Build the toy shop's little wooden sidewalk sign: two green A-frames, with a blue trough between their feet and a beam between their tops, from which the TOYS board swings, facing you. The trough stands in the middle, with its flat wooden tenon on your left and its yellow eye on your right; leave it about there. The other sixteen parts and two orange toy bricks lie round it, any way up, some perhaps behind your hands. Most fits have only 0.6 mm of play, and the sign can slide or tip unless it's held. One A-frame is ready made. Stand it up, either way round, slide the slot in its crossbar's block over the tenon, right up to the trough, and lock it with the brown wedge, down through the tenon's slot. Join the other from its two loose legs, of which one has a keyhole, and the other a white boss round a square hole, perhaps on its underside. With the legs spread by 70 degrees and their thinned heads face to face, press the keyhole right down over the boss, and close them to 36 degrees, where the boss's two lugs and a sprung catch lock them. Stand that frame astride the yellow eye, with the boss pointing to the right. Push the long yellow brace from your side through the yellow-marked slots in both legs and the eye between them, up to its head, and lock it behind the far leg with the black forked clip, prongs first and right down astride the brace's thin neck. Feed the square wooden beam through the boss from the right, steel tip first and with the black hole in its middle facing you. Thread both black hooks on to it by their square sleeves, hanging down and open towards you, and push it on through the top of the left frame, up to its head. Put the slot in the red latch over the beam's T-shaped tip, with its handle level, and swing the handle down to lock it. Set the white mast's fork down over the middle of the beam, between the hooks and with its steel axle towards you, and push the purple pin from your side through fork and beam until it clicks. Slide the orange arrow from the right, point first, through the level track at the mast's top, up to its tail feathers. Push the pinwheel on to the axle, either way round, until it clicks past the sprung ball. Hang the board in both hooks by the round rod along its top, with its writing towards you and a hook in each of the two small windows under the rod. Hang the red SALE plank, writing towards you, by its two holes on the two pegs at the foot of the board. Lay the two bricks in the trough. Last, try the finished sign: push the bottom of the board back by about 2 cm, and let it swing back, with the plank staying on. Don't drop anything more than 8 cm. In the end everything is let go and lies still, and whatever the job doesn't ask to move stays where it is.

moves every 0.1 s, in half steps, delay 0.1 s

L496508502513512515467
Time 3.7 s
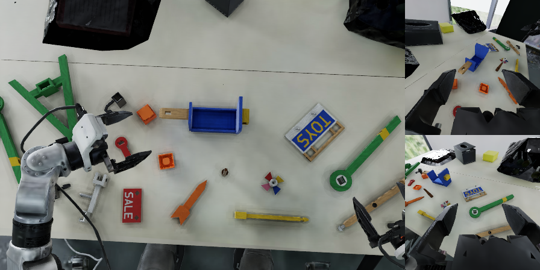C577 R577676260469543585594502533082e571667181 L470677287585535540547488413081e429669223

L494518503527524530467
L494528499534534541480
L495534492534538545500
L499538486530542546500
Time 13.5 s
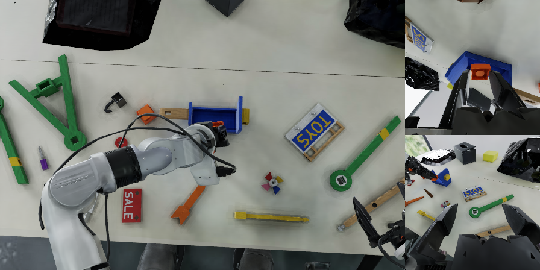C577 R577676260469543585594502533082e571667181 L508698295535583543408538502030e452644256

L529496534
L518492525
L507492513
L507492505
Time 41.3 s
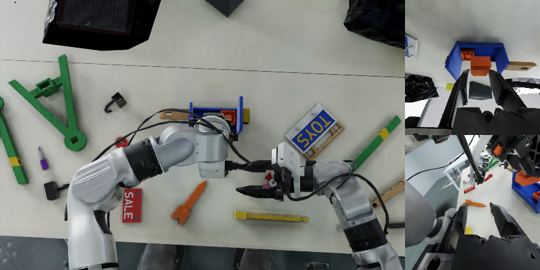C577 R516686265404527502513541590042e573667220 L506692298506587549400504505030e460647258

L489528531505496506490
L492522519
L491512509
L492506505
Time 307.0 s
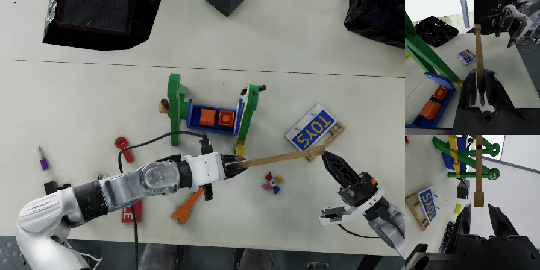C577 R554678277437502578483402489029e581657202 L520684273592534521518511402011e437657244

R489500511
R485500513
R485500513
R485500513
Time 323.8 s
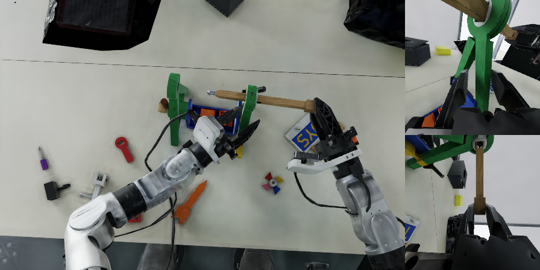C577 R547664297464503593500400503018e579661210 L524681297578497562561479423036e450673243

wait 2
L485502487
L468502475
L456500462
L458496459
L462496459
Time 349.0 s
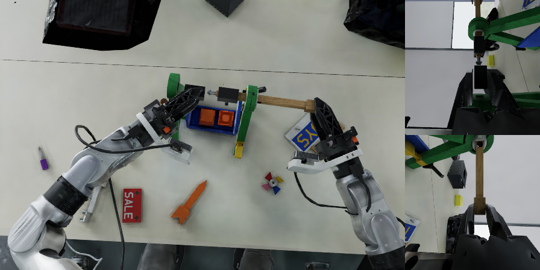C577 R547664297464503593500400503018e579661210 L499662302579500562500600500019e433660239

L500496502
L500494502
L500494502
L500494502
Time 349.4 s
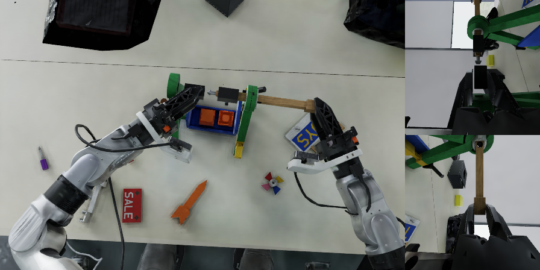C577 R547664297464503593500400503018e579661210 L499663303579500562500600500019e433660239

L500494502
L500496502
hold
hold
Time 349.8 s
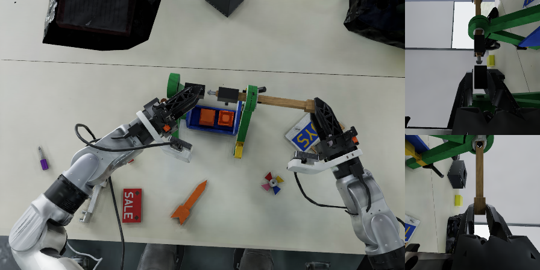C577 R547664297464503593500400503018e579661210 L499662303579500562500600500019e433660239

hold
L502498500504492500490
L506498497504484500490
L506498497504486500490
L506500497502494500490
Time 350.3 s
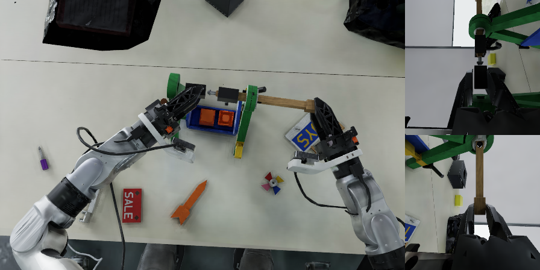C577 R547664297464503593500400503018e579661210 L499662303576498565501600502019e433661239

hold
L504504498
L508504497
L514504497
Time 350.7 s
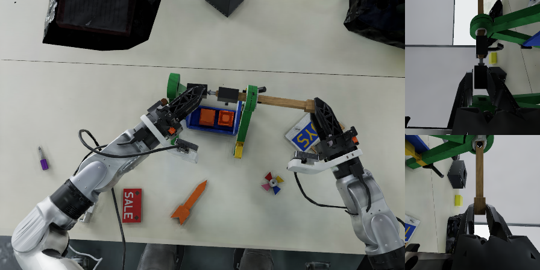C577 R547664297464503593500400503018e579661210 L500661303575497566502600503019e434662238

L518504494
L520504494
L518502494
L518500494
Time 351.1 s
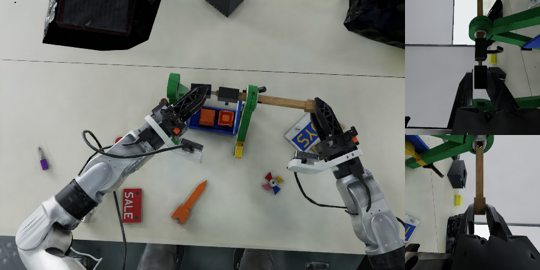C577 R547664297464503593500400503018e579661210 L502662303574498567501600502019e435663239

L519500492
L517500492
L517500492
L519500492
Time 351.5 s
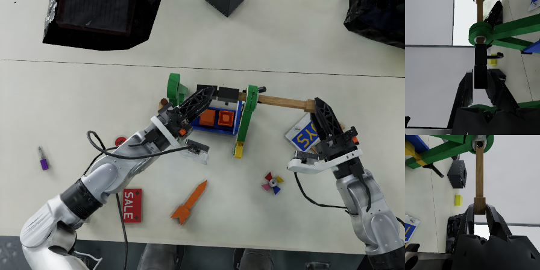C577 R547664297464503593500400503018e579661210 L504662302574498567501600502019e436664240

L517500492
L517500492
L517500492
L515500493
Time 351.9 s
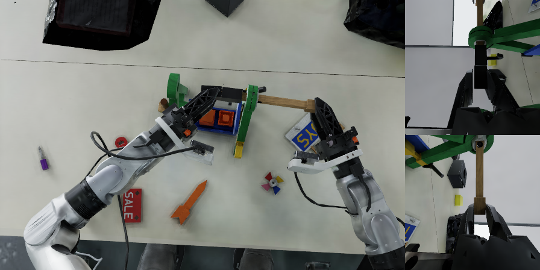C577 R547664297464503593500400503018e579661210 L507662302574498567501600502019e437665240

L510498495
L508498495
L506500495
L506500495
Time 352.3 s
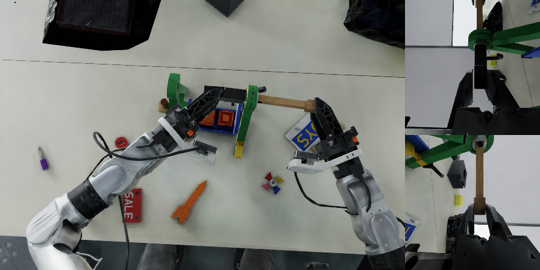C577 R547664297464503593500400503018e579661210 L508662302574498567501600502019e438665241

L506498495
L504500496
L504500496
L504500496
L504500496
L504498496
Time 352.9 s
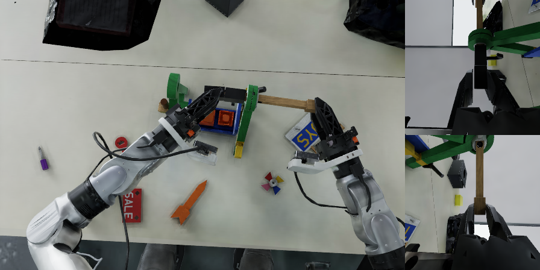C577 R547664297464503593500400503018e579661210 L508662302574498567501600502019e438665241

L504500496
L504500496
L502500498
L502500498
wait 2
L502500498500502500516
L502500498500502500516
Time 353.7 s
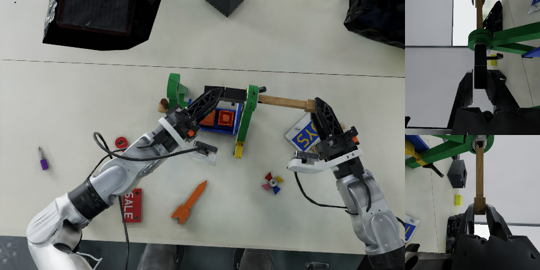C577 R547664297464503593500400503018e579661210 L508662302574498567501600502020e438665241

L500500500500500500513
L487504515498492502500
L489504511498494502500
L493504507
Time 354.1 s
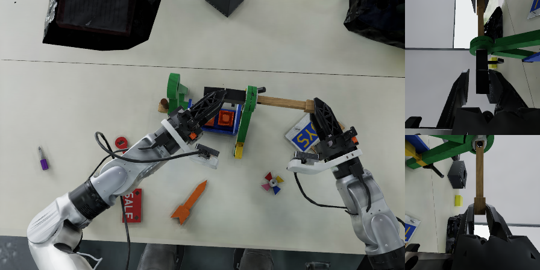C577 R547664297463503593500400503018e579661210 L509661300576497565502600503033e438665241

L495502507
L496502504
hold
hold
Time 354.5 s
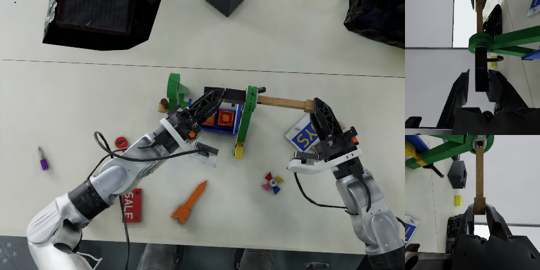C577 R547664297463503593500400503018e579661210 L508662301575498566501600503033e438665241

hold
L494500480
L491502461
L489500443
L493494438
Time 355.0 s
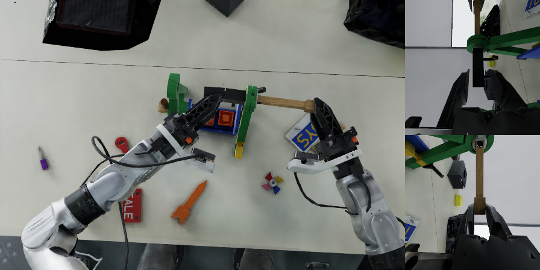C577 R547664297463503593500400503018e579661210 L507663298575499567500600501033e435665238

L491498445497504492500
L492504451493508487500
L485514467481510470500
L480522482470512456500
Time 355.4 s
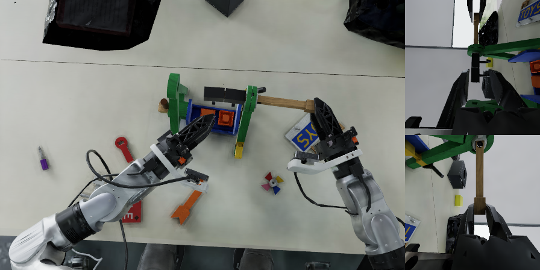C577 R547664297463503593500400503018e579661210 L504664289575498566504600498033e431666232

L474524496463506447500
L466522505463500443500
L466518505465494439500
L464516507467488439500
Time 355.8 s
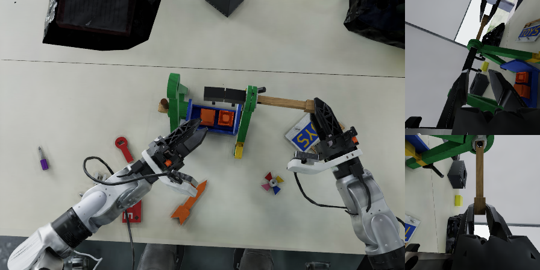C577 R547664297463503593500400503018e579661210 L499669289575488565533592479033e431668228

L467514509469484439500
L467512511469482441500
L469512509471480440500
L469512509473478440500
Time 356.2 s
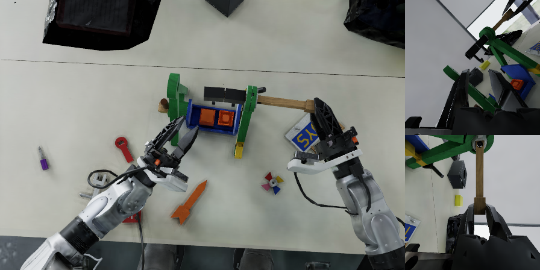C577 R547664297463503593500400503018e579661210 L493672291561477576565570469033e433674224

L471512509473476442500
L471514509473474442500
L470516507473474442500e539538466
L474520504473474442500
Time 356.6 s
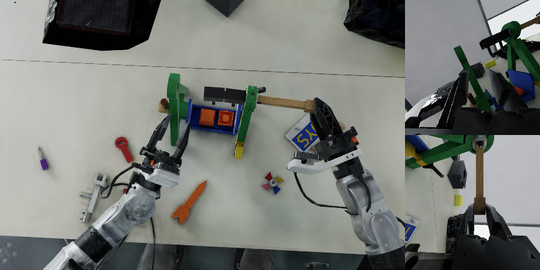C577 R547664297463503593500400503018e579661210 L488674293540472587588538472033e439680220

L478522502471476448500
L482526500472478454500
L492520495479486468500
L499512492486492479500
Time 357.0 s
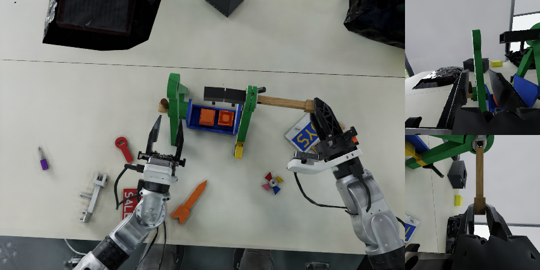C577 R547664297463503593500400503018e579661210 L484677294518478596598507483033e445685215

L503508492493498491500
L507504491495500492500
L509504491
L509504491
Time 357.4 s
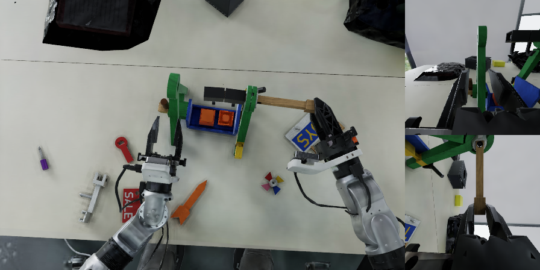C577 R547664297463503593500400503018e579661210 L483678294513480597599501487033e446686215

L509504489
L509502489
L509502491
L508500495
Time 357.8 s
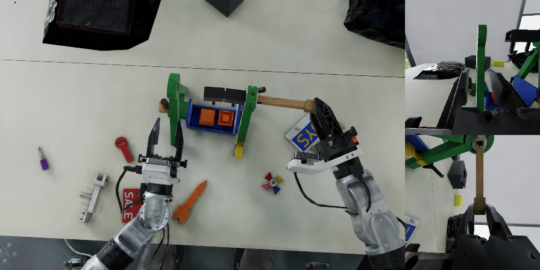C577 R547664297463503593500400503018e579661210 L483679293513481597599499486033e447686214

L504502498
hold
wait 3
L503496514502504502500
L509494529502508502500
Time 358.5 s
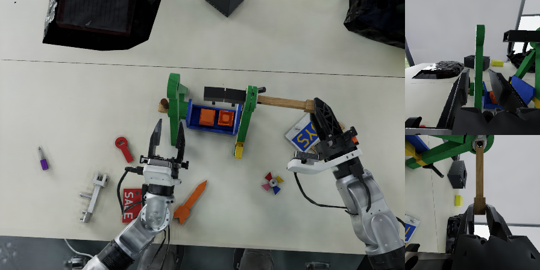C577 R547664297463503593500400503018e579661210 L484679293514481597599499486033e447686214

L509494539500508502500
L503498538
L503498532
L500500522
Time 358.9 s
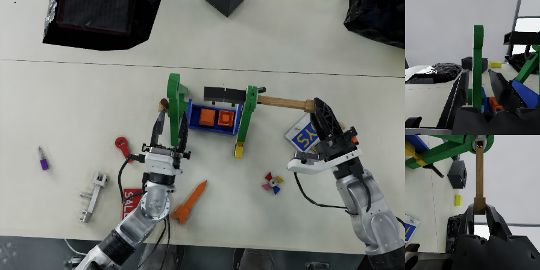C577 R547664297463503593500400503018e579661210 L486677298518480596598499482033e448686219

L500500518
L500498518
L500496520
L500496522
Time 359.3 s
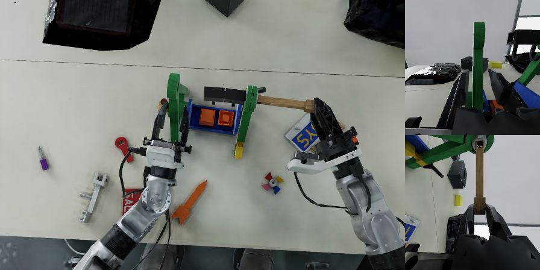C577 R547664297463503593500400503018e579661210 L486677301518481597598499482033e449686221

L500496522
L500498518
L499500512
L499500508
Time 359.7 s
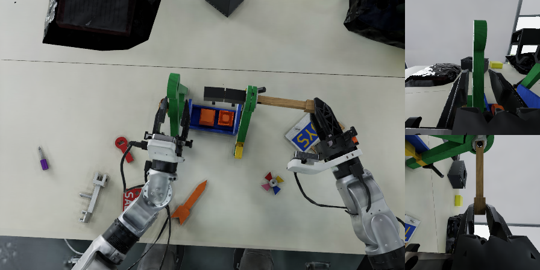C577 R547664297463503593500400503018e579661210 L487677304518481597598499482033e450685223

L499496506
L498496504
L498496504
L498496504
